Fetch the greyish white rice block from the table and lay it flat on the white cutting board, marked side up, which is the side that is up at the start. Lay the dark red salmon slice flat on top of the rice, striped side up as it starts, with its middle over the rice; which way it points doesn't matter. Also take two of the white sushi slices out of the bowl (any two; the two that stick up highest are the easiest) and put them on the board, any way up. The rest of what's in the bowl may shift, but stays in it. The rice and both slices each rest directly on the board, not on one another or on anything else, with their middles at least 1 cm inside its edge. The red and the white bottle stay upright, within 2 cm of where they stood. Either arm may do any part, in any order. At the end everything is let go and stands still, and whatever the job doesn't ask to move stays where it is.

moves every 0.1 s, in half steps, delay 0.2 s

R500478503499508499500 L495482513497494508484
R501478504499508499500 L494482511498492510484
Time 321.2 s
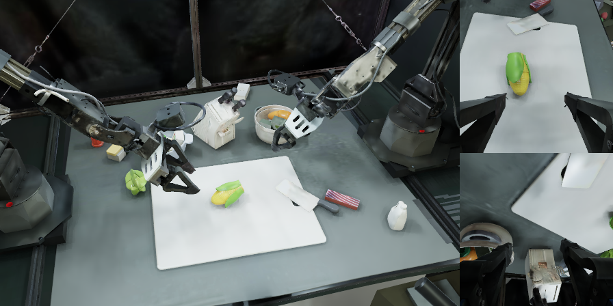C541 R534654439452583528441492420064 L485648398575566503482516597062

R496478501 L504478510504490502490
R490460501498508504500 L508462512510486505500
R485438519499518501500 L501454527514482512500
R482422536497526500500 L496446542515478516500
R483434538497524500500 L496454539509482513500
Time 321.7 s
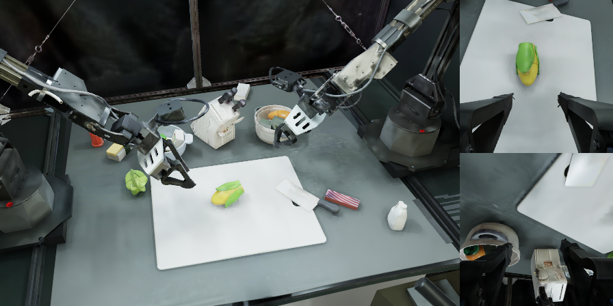C541 R535650441457584531435494424064 L481647401567574510468517593047

R483448552497524503500 L496464537502482511500
R479456563496524501500 L494468541500478511500
R476456574496528501500 L491470546500476514500
R476464580496530501500 L491472544498476513500
R475474581496528501500 L491474544498476513500
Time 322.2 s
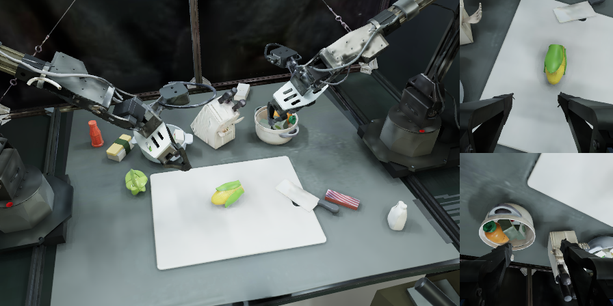C541 R533642453466586538421496439064 L477642411553582522451508587047

R475484584497528500500 L490478545497478514500
R477486557499520501500 L497482532498484510500
R478492556499520501500 L497482532497484508500
R474494563497522500500 L495482535497482511500
R473498583497526500500 L490482545495478513500
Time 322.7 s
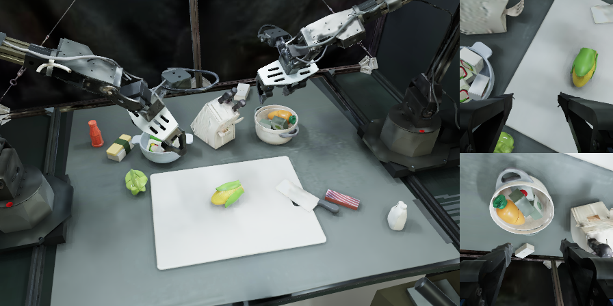C541 R530640467475587541411496455064 L473640418539588527437504578047

R478494562499520501500 L496484534497486508500
R478496559499520501500 L496484531497486508500
R471498563499522501500 L495484535495482510500
R470502580497526500500 L490484545495478513500
R478496562499520501500 L496486534496484507500
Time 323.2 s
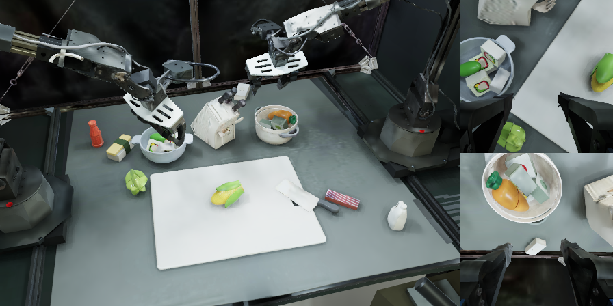C541 R527642481484589543405497470064 L469640426526593528426500568047

R477498560499520501500 L495486532496484507500
R471502566499522501500 L493488537494482508500
R468506580497526503500 L489488543493480512500
R477500560498520504500 L493488534496486507500
R477502560498522504500 L493488534496486507500
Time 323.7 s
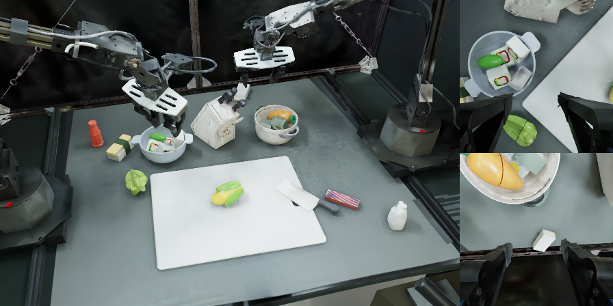C541 R523646495494590543401500487064 L465640433512596525417496556047

R472504564497524503500 L493490537491482508500
R468508577497528503500 L489492543491478511500
R478502562500520503500 L495490535494484505500
R477506557500520503500 L495494532494484505500
R470510561498524504500 L490500534491482508500
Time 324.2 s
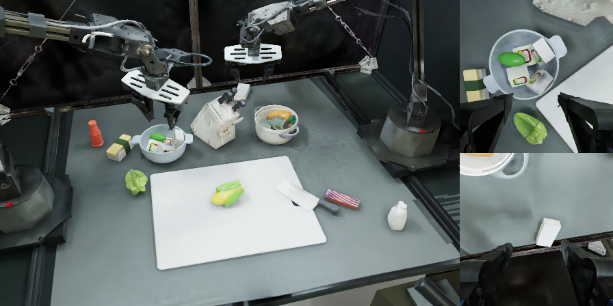C541 R519651508503591541400501505064 L461641440500598520411491544047

R468514568498526504500 L486502541490478510500
R480504555498518504500 L493496531493484504500
R486506538500514506500 L498506524493484504500
R485506525501512504500 L498516518491482505500
R484508521501512504500 L497520520490480507500
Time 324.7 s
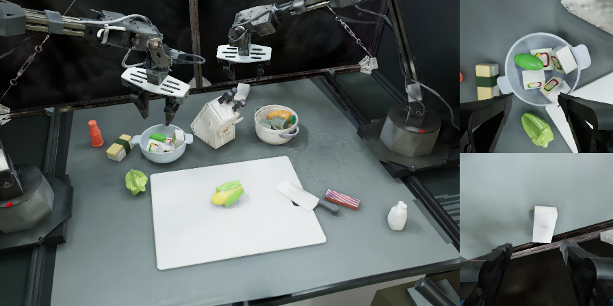C541 R515657517509592538402502519064 L458644445491599512406488533047

R487500518503510506500 L499510517494484503500
R490496515503506506500 L504506513497492500500
R491496514503502506500 L507506507
R490494512503500506500 L507506507
R491494511503502506500 L507502507
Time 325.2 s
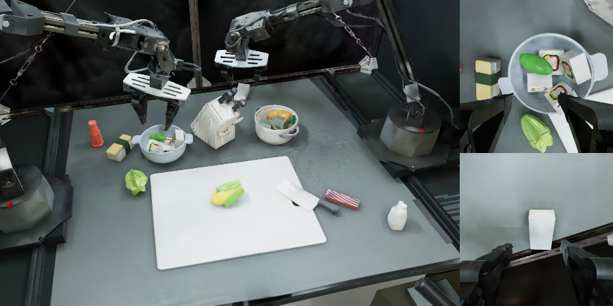C541 R515662519512592536403503524064 L456650447486599504404485525047

R491494511504502504500 L501506504501498499500
R494494511 L497508503
R494494511 L497508503
R494490508 L497504503
R496488507
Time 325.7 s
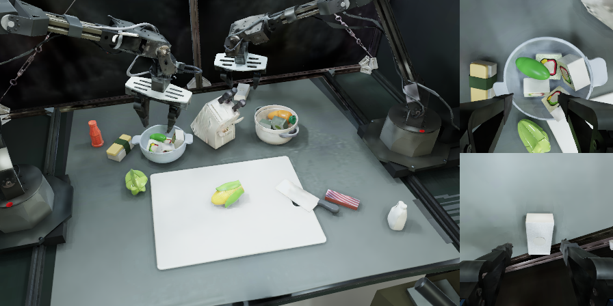C541 R514665519511592537403502524064 L457652448486599505404486524047

R497486508 L500496503
R497486506 L499496501
R497486506 L499496501
R497486506 L500496503
R497486506 L499494501
R497486506 L499494501
R497486506 L500494503
R497486506 L499494501
R497486506 L499494501
R497486506 L500494503
R497486506 L500494503
R497486506 L500494503
R497488506 L500494503
R497488503 L499494501
R497488503 L499494501
R496488501 L499494501
R497488503 L500494500
R496488501 L500494500
R496490501 L500494500
R497494503 L500494500
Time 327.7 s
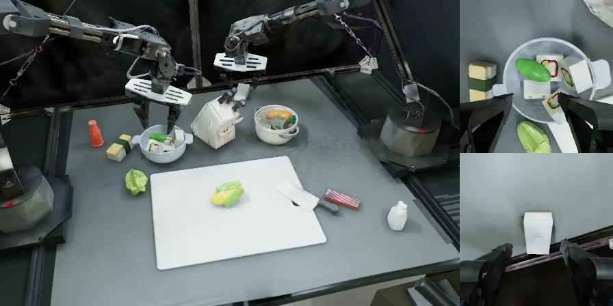C541 R514664520511592537403501525064 L457653448486599505404486524047

R497494503 L500494500
R497496503 L500494500
R499494501 L500494500
R499494501 L499494501
R497502503 L500504500
R496510501 L499514499
R496516501 L497526500
R497522500 L494530500
R500526500 L494526500
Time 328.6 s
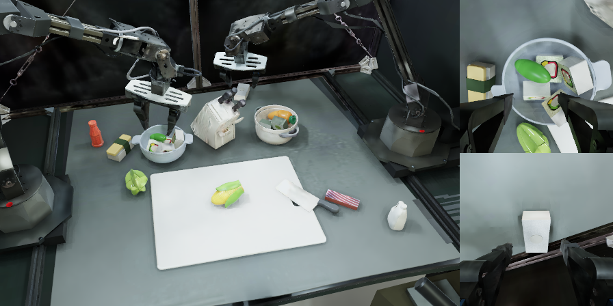C541 R513664520509592538403499525064 L456655448487599505404486524047

R503530497 L496522501
R504532496 L497518500
R506530497 L497516500
R507530496 L497514503
R509528495 L497510500
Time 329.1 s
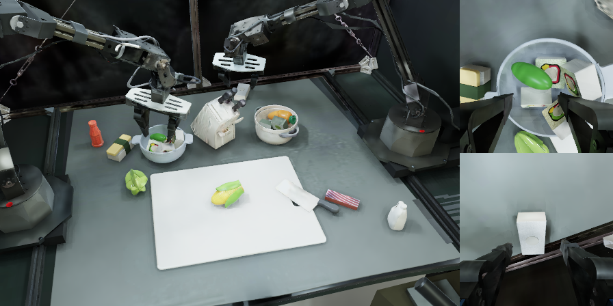C541 R512665521508592539403498525064 L456660448487599505404486524047

R509528495 L497510500
R507530493 L496512501
R509528495 L497508500
R507526493 L497504500
R509524495
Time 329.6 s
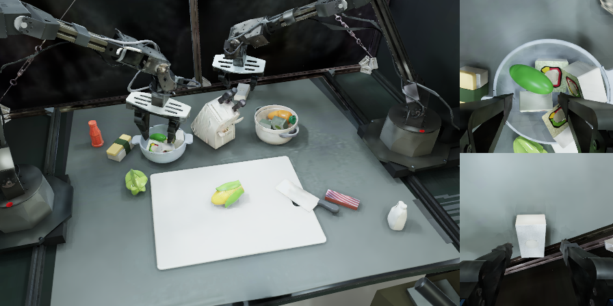C541 R512667521508592539403498525064 L455663448487599505404486524047

R509524495
R509522495
R509520495
R509520495
R507516496
R507516496
R504516496
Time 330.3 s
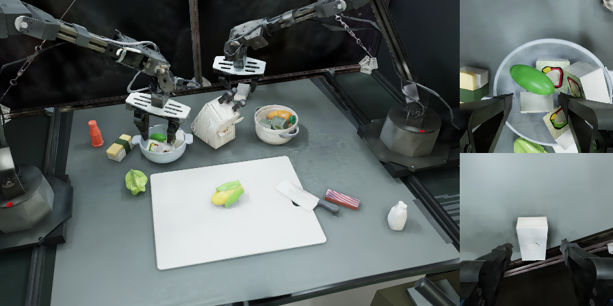C541 R512668520508592538403498525064 L455663448487599505404486524047

R503510497
R503508497
R501508499
R503508497
R503508497
R502506496
R502506496
R503508497
R501506499
hold
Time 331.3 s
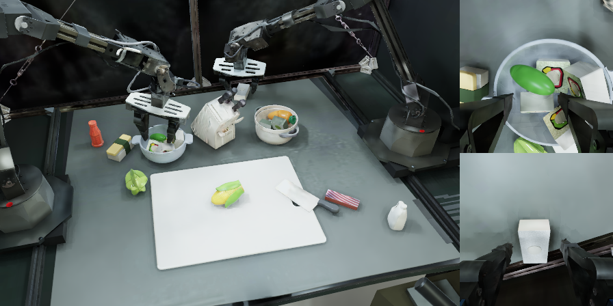C541 R513669520509592538403500525064 L455663448487599505404486524047

hold
hold
R499500499499498501462 L500498500500500500477
R499500499499498501462 L500500500499500501477
R500500500500500500476 L500498500500500500487
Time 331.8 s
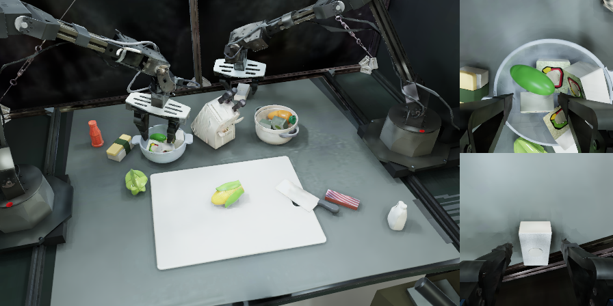C541 R513670520510592538403500525051 L455663448487599505404486524038

R500498500500500500491 L501500499500500500489
R500498500500500500491 L503498500500500500489
R500496500501500501491 L503498500500500500489
hold
hold
hold
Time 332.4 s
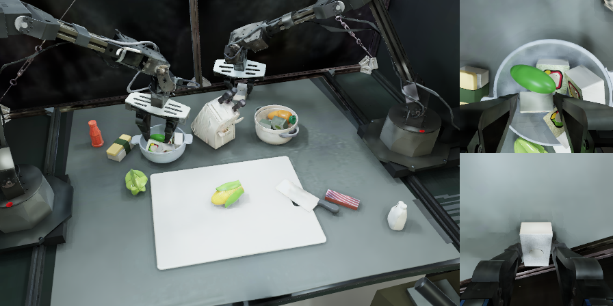C541 R513670520509592538403500524036 L455663448486599505404486524037

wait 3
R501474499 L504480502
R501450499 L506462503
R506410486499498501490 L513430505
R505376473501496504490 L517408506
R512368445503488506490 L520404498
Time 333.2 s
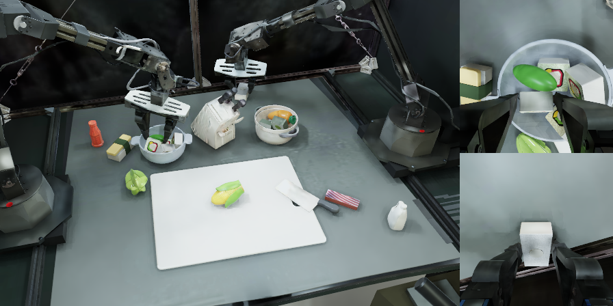C541 R515666519512592537403503524036 L455659448485599504404484523037

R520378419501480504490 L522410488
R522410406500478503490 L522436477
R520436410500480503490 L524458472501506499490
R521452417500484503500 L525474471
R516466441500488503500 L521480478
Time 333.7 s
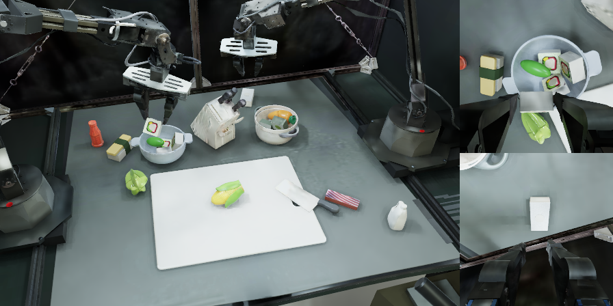C541 R519645505506592538401501513025 L457644446485599504404484523037

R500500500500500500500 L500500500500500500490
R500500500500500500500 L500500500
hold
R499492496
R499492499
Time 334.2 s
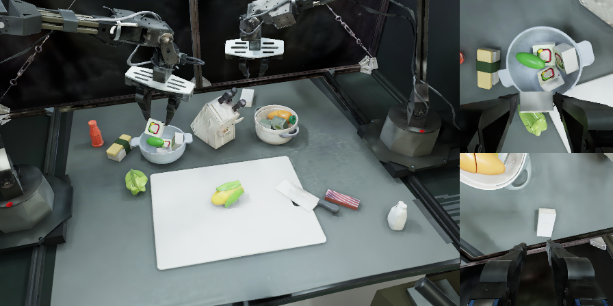C541 R521643500505592539400502510025 L458643444484599504404484523037

R497490497
R499492496
R499494499
R499492499
R499492499
R499492499
R495504513497500503538
R492518529496504504538
R486536549493508504525
R482548560490510504506
R481546559490508504500
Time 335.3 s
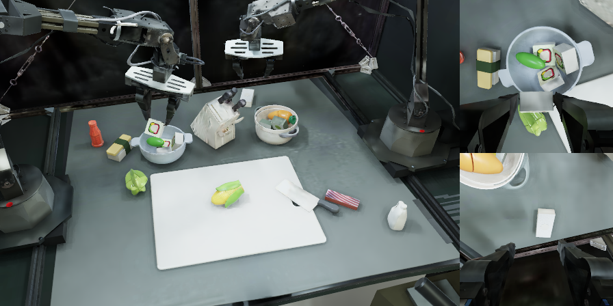C541 R520646502505593536401501511061 L458643444484599504404484523036

R480542543491506505500
R482536531494506505500
R484532521496504504500
R485524516496504504500
R490520512
